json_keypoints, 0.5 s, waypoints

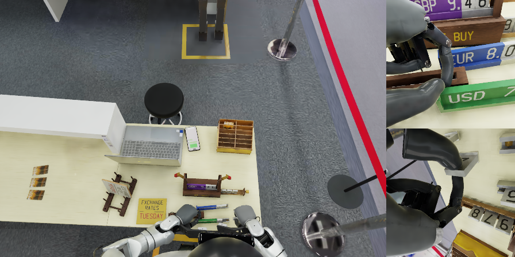R 283 -159 68, 7 9 -99, 100 0 7, 6, tips 64 101 103, 63 113 139, 46 91 76, 21 106 83, 1 113 79. L 266 25 45, -8 -45 -89, -94 34 -9, 0, tips 58 -117 75, 55 -127 120, 32 -104 59, 13 -114 66, -8 -116 61. Camera 71 36 1385, 47 3 -88, 6 -100 0
{"right": {"points": [274.9, -169.8, 187.7, 269.8, -159.0, 67.6, 296.0, -159.1, 69.3], "thumb": [63.9, 100.8, 102.6], "index": [62.7, 113.0, 139.0], "middle": [45.8, 90.6, 75.6], "ring": [20.7, 105.8, 83.2], "little": [1.1, 113.3, 78.8]}, "left": {"points": [275.4, 78.8, 151.7, 256.9, 28.0, 44.1, 275.6, 21.2, 45.9], "thumb": [58.0, -116.9, 74.7], "index": [54.9, -127.3, 120.1], "middle": [31.9, -103.6, 59.1], "ring": [12.9, -113.7, 66.1], "little": [-8.3, -115.6, 61.1]}}

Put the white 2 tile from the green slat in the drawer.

{"right": {"points": [401.6, -202.6, 207.2, 400.9, -191.0, 87.4, 420.8, -192.4, 88.8], "thumb": [64.0, 100.8, 102.7], "index": [62.8, 113.2, 139.1]}, "left": {"points": [274.9, 79.3, 150.1, 255.9, 29.0, 42.4, 274.7, 22.2, 44.1], "thumb": [58.0, -116.9, 75.0], "index": [54.7, -126.5, 119.6]}}
